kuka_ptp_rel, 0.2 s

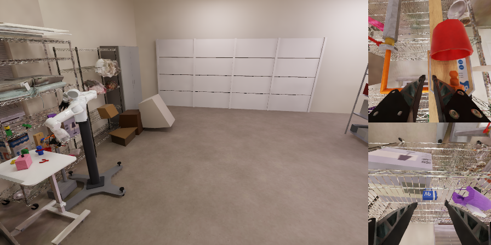R joints -9 31 16 -132 -34 -42 60, 304 -471 240, 47 -23 -85, 48 88 3, 65. L joints 22 -48 48 -108 117 34 -50, 382 65 -10, 80 -46 -39, 51 86 3, 20. Camera -412 2536 1026, -32 -88 -35, -94 35 0

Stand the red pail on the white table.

R: GRIP(65.7)
L: PTP_REL {A1 -0.29, A2 0.30, A3 0.03, A4 -0.27, A5 -0.57, A6 -0.08, A7 0.63}
L: GRIP(0.0)
